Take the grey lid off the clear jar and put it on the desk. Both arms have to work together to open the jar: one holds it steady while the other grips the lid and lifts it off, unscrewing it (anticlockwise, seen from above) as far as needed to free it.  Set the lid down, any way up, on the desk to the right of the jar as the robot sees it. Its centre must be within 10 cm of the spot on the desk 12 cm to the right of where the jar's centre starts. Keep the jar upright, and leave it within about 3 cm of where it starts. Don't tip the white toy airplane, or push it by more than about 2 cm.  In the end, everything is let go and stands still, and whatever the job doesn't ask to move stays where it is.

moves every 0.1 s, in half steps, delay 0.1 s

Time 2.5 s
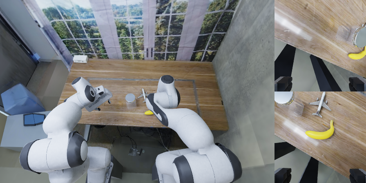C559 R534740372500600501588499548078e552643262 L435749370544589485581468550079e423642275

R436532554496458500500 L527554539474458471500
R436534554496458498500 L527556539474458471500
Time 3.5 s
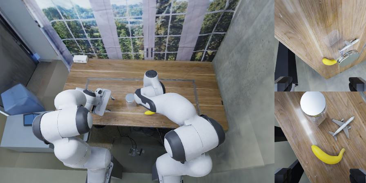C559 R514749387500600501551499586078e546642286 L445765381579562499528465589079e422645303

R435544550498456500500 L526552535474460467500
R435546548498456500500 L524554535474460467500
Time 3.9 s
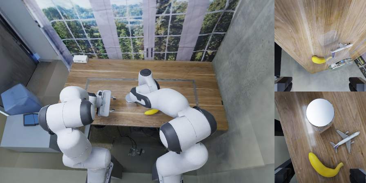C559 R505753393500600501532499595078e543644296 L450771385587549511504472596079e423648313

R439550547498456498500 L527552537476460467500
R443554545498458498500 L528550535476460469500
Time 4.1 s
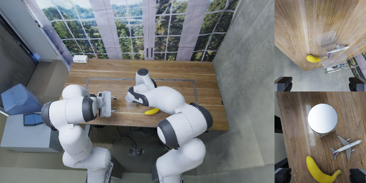C559 R501756396499600500522500598078e541646300 L451774387589543518492478597079e423650317

R450552540500462498500 L528548531478464470500
R460548533500468498500 L521540526481470476500
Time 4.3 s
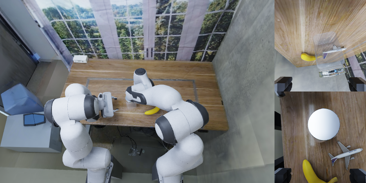C559 R497758398499600500512500599078e539647304 L454777389590537524480484597079e423652322

R467544526500470498500 L517534522483474478500
R472538519500474496500 L512526521486476480500
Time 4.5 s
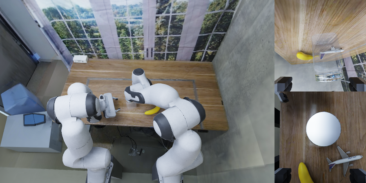C559 R495761400499600500504500600078e538649308 L456779390589534529473489596079e424654325

R476532517500476496500 L512522521488478479500
R478530515500478498500 L510520517490480481500
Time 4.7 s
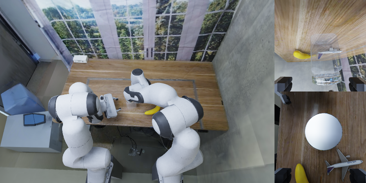C559 R493763401499600500499500600078e537650310 L457781391589531533467493594079e424655327

R481526512500482498500 L510520515490484485500
R483528512500486498500 L507520511493488489500
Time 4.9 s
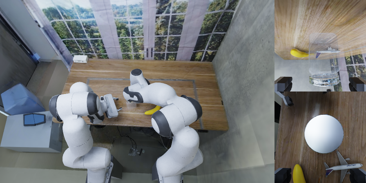C559 R492764402499600500494500600078e536651311 L458781392589529537463496593079e424656328

R485530510502492498500 L509520511495492491500
R485530510502494498500 L509518511497494492500
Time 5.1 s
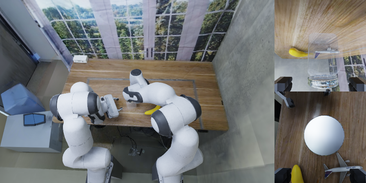C559 R491765402499600499492500600078e536651312 L458782392588528538461498592079e424657329

R487526508 L507516511497496494500
R491520507 L503516512497496494500
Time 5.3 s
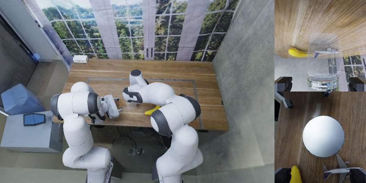C559 R491767402499600500491500600078e535652313 L459783392588527539460498592079e424657329

R491516507 L501514510497496494500
R493512507 L501512510497496494500
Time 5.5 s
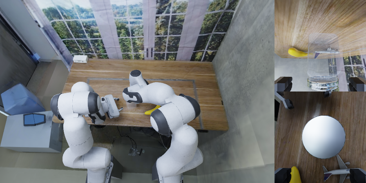C559 R491767402499600500491500600078e535652313 L459783393588527539460498592079e424657330

R493512507 L501512508497496494500
R493514505 L501512508497496494500
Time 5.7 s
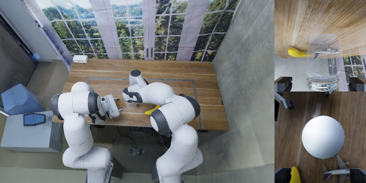C559 R491767402499600500491500600078e535652313 L459783393588527539460498592079e424658330

R493514505 L501512506
R494510503 L500510504
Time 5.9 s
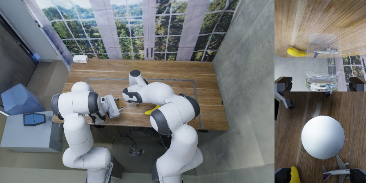C559 R490768403500600500490500599078e535652314 L459783393588526539459499591079e424658331

R496506502 L500506504
hold
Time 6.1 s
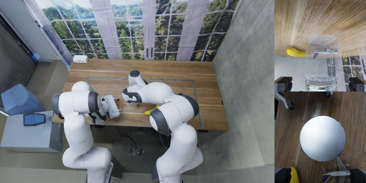C559 R490769403500600500489500599078e534653315 L459784393588526540459500591079e424659332

hold
R502496500 L500494500
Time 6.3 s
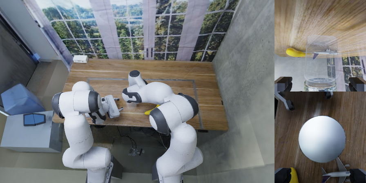C559 R489769403500600500489500599078e534653315 L459785394588526540459501591079e424660332

R502496498 L500494498
R502498498 L500494498
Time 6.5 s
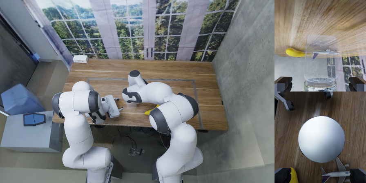C559 R489769403500600500489500599078e534653315 L459785394588525540459501591079e424660333

R502498498 L500494498
R502498498 L500494498
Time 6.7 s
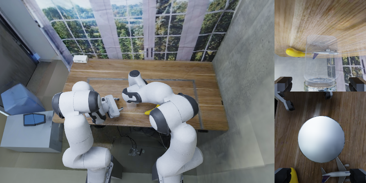C559 R489769403500600500489500599078e534653315 L459785394588525540459501591079e424660332

R502498498 L500496498
R502498498 L500496498
R502498498 L500494498
R502498498 L500496498
R502498498 L500496498
R502498498 L500496496
R502498498 L500496496
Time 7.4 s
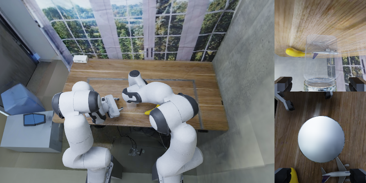C559 R489769403500600500490500599078e534653315 L459785394588525540459500591079e424659332

R502498498 L500498496
R502498498 L500500496
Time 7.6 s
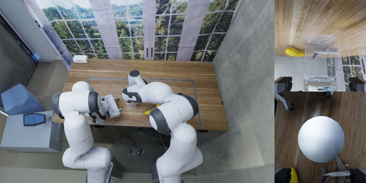C559 R489769403500600500490500599078e534653315 L459784394588525540459500591079e424659332

R502498498 L500500496
R502498498 L500500496
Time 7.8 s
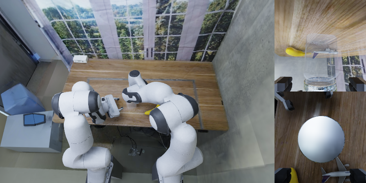C559 R489769403500600500490500599078e534653315 L459784394588525540459500591079e424659332

R502498498
R502498498
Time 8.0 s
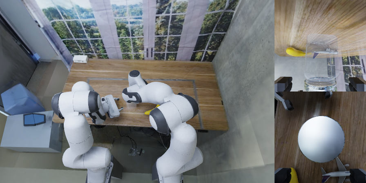C559 R489769403500600500490500599078e534653315 L459784394588525540459501591079e424659332

R502498498
R502498498
R506518499 L513504509
R508538503 L528504515
R508538503 L528504515
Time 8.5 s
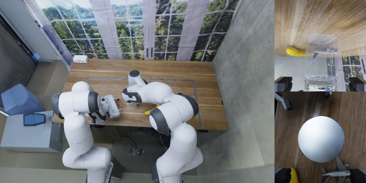C559 R490769403500600500489500599078e534653315 L459784394588525540459501591079e424659332

R505548507 L537504522
R499552510 L539506526
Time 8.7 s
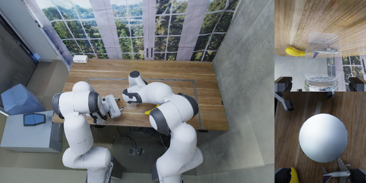C559 R490771403500600500489500599078e534653316 L461784394588525540458501591079e424659332

R497548510 L535506524
R491542511 L535508524
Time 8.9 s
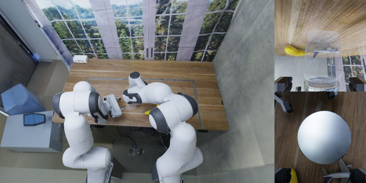C559 R490773402501600500489500599078e534654317 L463784395588525540458501591079e425659332

R487534510 L531510525
R485526510 L529512523
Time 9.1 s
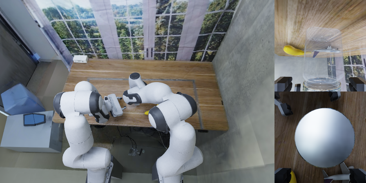C559 R490775402501600500489500599078e534655318 L466783396588525540459500591079e426659332

R481522510 L527514523
R481520510 L522516520
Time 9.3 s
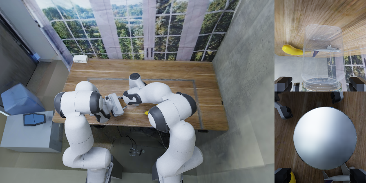C559 R490776402501600500489500599078e533655318 L467783397588525540458500591079e427659332

R477520511 L518516518
R475518511 L514518514
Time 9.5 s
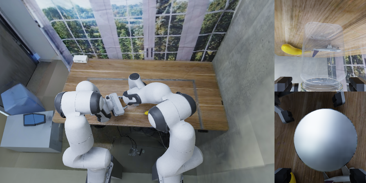C559 R489776402501600500489500599078e533655318 L468783397588525540459500591079e427659332

R471518511 L510518515
R473518513 L510518513
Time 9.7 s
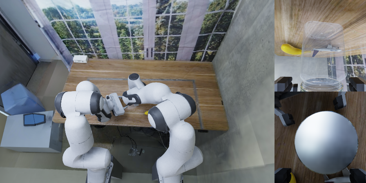C559 R488776402501600500489500599078e533655318 L468783397588525540459500591079e427659332

R480518514 L510518513
R484520516 L509518511
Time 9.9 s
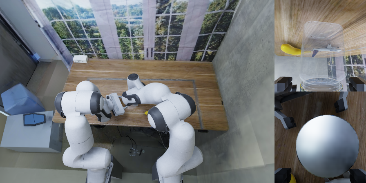C559 R487776401501600500489500599078e533655318 L469783398588525540458500591079e427659332

R486520518 L507516509
R488520518 L505514505
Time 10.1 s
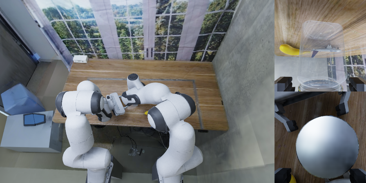C559 R487776401501600500489500599078e532655318 L469784398588526540459500591079e428660333

R486520518 L500508504
R488518516
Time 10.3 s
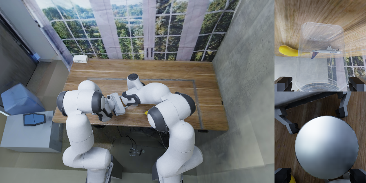C559 R487776402500600500489500599078e532656318 L470785399588526540459501591079e428661334

R491514511 L498494498
R495508507 L498492498
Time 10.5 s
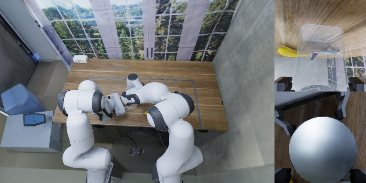C559 R486778403500600500490500599078e532657320 L470786399588526540459501591079e428662335

L498492496
R500494500 L498492496
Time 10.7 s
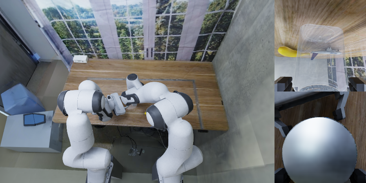C559 R485779404500600500490500599078e531658321 L470786399588526540459501591079e428662335

R502492498 L498492496
R504492496 L498492496
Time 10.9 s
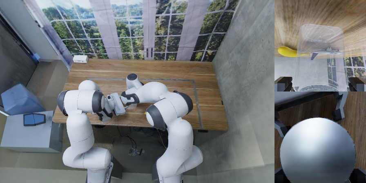C559 R485779404500600500490500599078e531658321 L470786399588526540459501591079e428662335

R503494494 L498492496
R503494494 L498492496
R503494494 L498492496
R503494494 L498494496
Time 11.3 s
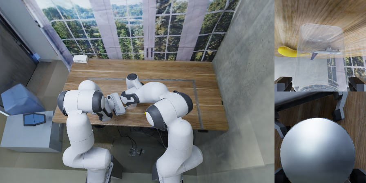C559 R485779404500600500490500599078e531658321 L470786399588526540459501591079e428661335

R503494494 L498496496
R503494494 L497498494
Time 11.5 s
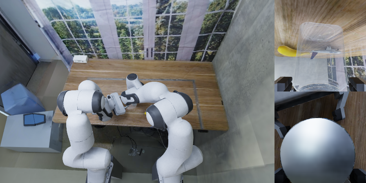C559 R485779404500600500490500599078e531658321 L470785399588526540459500591079e428661334

R503496494 L498500496
R505498493
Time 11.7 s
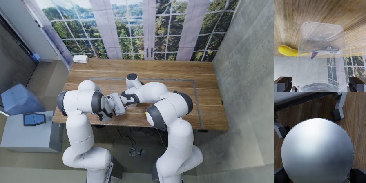C559 R485778404500600501490499599078e531658321 L470785399588526540459501591079e428661334

R505500493
R504500496
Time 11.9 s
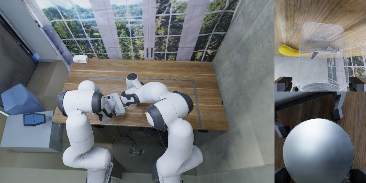C559 R485778404500600501489499599078e531657321 L470785399588526540459501591079e428661334

hold
hold
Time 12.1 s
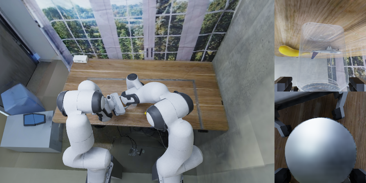C559 R485778403500600500489500599078e531657321 L470785399588526540459501591079e428661334

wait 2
R492500501 L506500503
R484500500 L511500505
R478502499 L517502508
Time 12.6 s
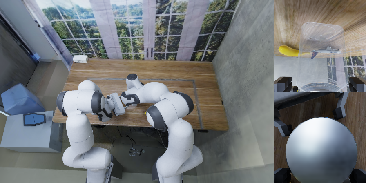C559 R485778403500600500490500599078e531657320 L470785399588526540459501591079e428661334

R474502499 L523502511
R478504501 L523502511
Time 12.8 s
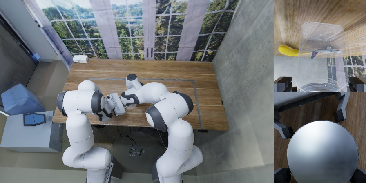C559 R484778403500600500490500599078e531657320 L470785399588525540458501591079e428661334

R480504504 L526502513
R483504506 L526504515
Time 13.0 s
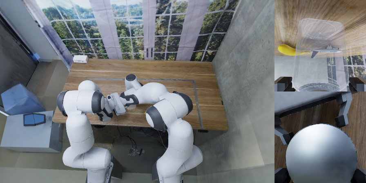C559 R483778402500600500490500599078e531657320 L471785399588525540458501591079e428661334

R481506506 L526504515
R480506504 L528504517
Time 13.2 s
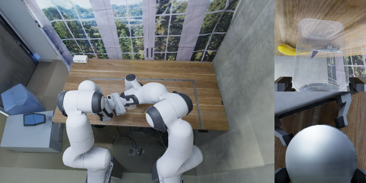C559 R483778402500600501490500599078e531657320 L471784399588525540458501591079e428661334

R478506505498498500484 L530504517
R478508505498498500484 L532504518
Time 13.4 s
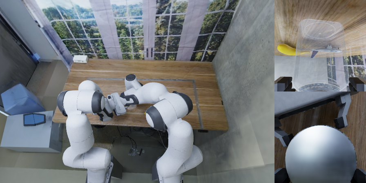C559 R483778402501600501490499599078e531657320 L471784399588525541458501591079e428661334

R476508503498498500486 L532504518500502502493
R474508503498500502486 L532504518500502502493
